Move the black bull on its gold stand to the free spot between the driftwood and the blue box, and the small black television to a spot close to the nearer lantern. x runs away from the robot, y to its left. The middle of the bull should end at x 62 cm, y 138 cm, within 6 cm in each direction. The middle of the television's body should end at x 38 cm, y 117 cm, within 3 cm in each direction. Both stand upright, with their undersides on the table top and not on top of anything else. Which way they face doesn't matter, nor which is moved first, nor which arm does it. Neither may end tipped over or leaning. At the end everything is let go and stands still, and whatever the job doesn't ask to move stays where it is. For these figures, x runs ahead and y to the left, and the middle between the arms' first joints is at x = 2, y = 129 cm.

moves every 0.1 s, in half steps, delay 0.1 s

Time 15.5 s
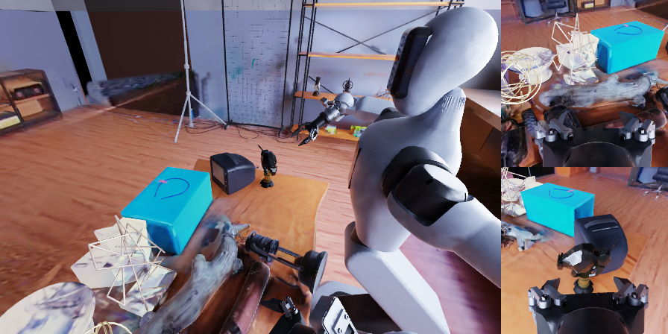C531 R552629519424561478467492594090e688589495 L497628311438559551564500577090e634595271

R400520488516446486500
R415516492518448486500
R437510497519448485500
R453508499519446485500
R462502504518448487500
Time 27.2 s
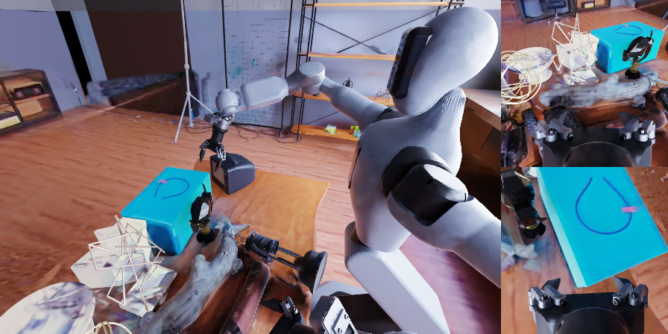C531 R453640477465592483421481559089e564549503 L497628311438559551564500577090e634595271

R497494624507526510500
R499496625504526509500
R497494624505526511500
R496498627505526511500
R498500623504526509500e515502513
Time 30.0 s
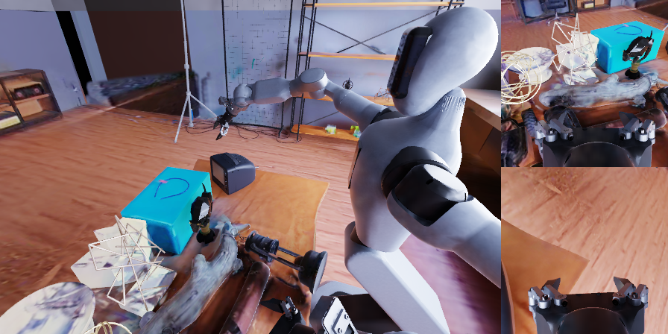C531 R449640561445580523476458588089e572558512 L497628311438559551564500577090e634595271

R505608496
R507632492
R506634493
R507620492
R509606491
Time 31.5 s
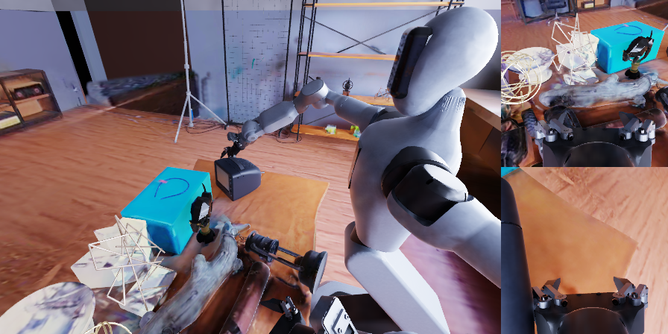C531 R460678541444580522473457586089e578569518 L497628311438559551564500577090e634595271

R540508409497492497500e524476509
R540506408497492499500
R546508411497490499500
R548508412497490497500
R549508414498492496500
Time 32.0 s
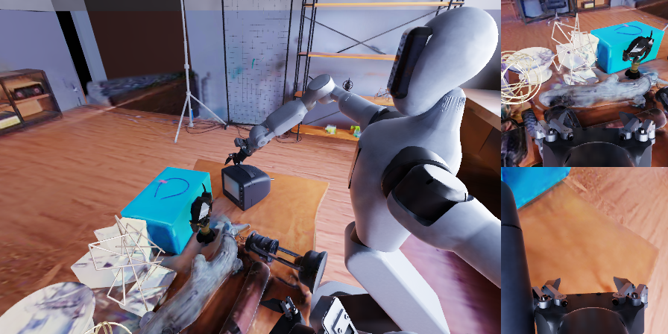C531 R469678522442580518468458585089e584564521 L497628311438559551564500577090e634595271

R547506413497492497500
R548508411497492497500e509482500
R549506414497492499500e505480498
R542506427499492498500
R537508440497494497500
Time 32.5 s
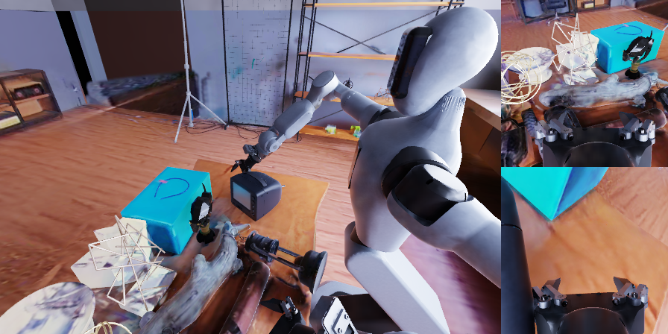C531 R479678504441580515464457583089e588561522 L497628311438559551564500577090e634595271

R522506466
R512504484
R506504493
R506504493
R506504493
R506504495
R506504495
R506504493
R506504493
R506502493
R506502493
R505504496
R505504496
R505504496
R505504496
R505504496
R505504496
R515502485
R524502471
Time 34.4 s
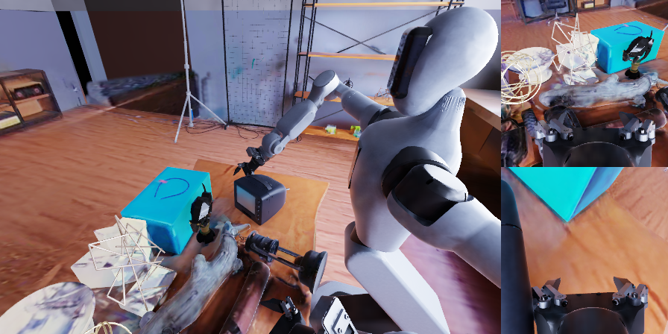C531 R483678499442580514462458583089e589560522 L497628311438559551564500577090e634595271

R538502457
R543500450
R547500444e498484496
R547500444e492482493
R540500452
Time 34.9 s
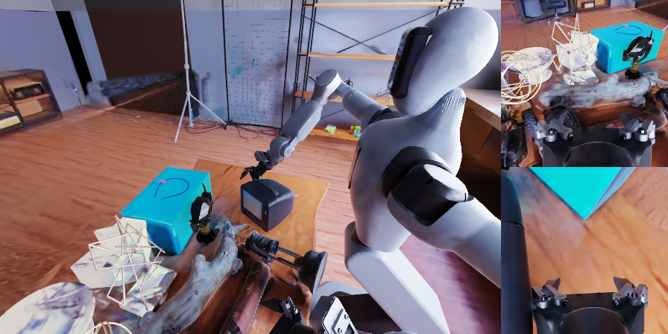C531 R492679489442580514463459583089e591560522 L497628311438559551564500577090e634595271

R531500462
R516500477
R507500490
hold
hold
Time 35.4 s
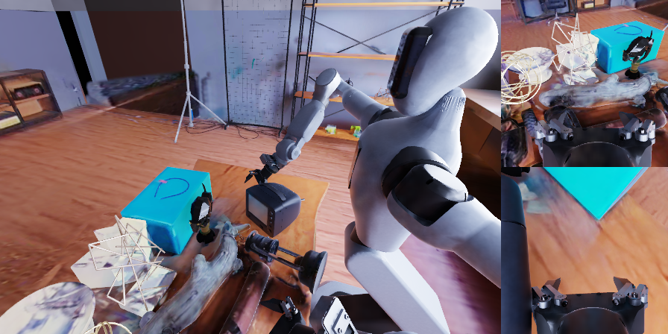C531 R497679483442580513462459583089e591558522 L497628311438559551564500577090e634595271

R490496511
R480492524
R465462544
R452432563e516452493
R449408562504504505500e522438490
R457402555503504503500
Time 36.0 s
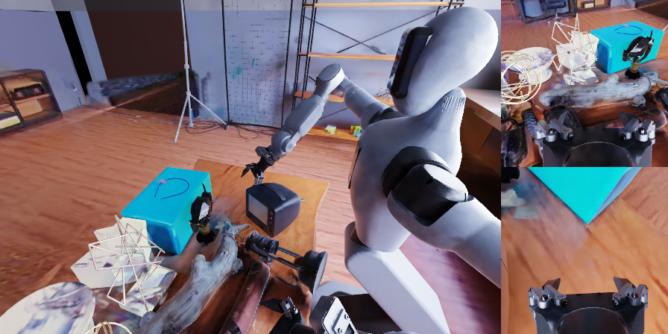C531 R492671489443581512461461583089e593553522 L497628311438559551564500577090e634595271

R468424536
R475444533
R487472519e499468487
R489484514e492474488
R495494509
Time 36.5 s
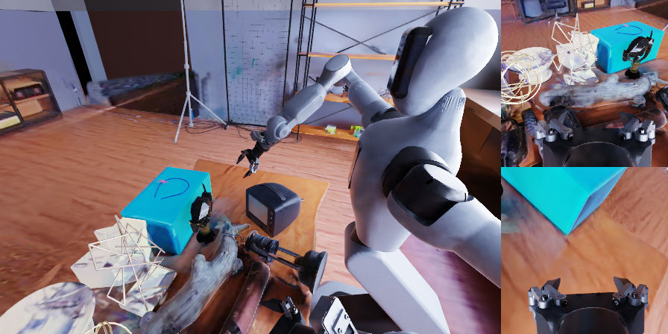C531 R487658495443581512462460584089e597545520 L497628311438559551564500577090e634595271

R494496507
R494494507
R494494507
R494494507
R494494507
R494494507
R494496505
R495496504
R496498502
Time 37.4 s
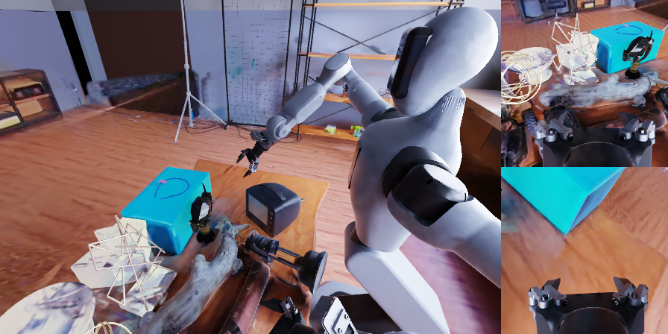C531 R487658496443581513462460583089e596544519 L497628311438559551564500577090e634595271

hold
hold
hold
hold
hold
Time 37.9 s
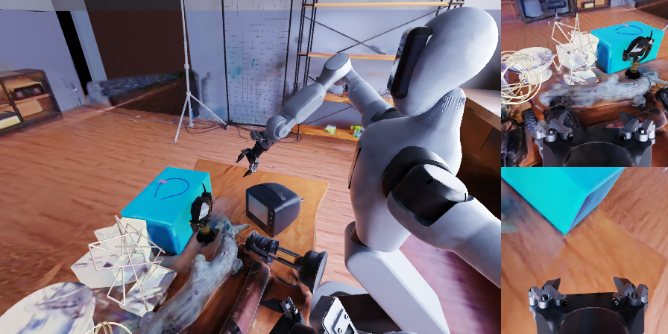C531 R487658496443581513462460583089e596543519 L497628311438559551564500577090e634595271

hold
hold
hold
hold
hold
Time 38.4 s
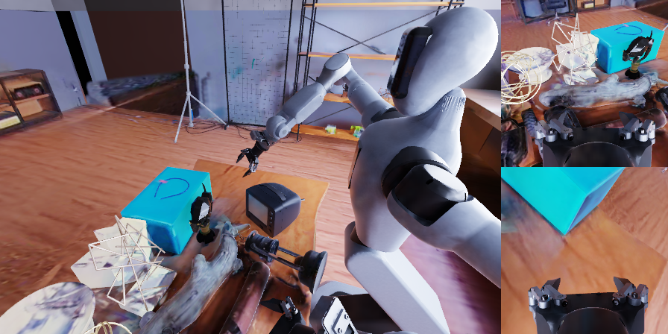C531 R487658496442581513462459583089e596543519 L497628311438559551564500577090e634595271

hold
hold
hold
hold
hold
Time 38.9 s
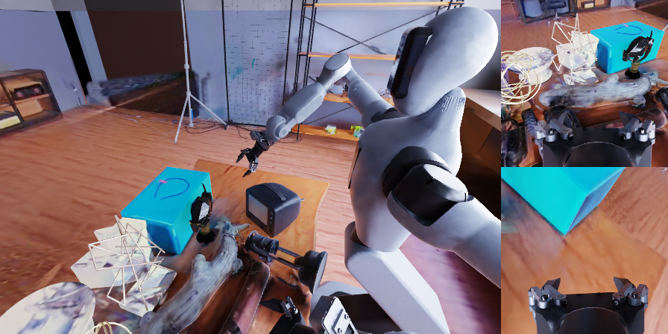C531 R487658496442581513462459583089e596543519 L497628311438559551564500577090e634595271

done
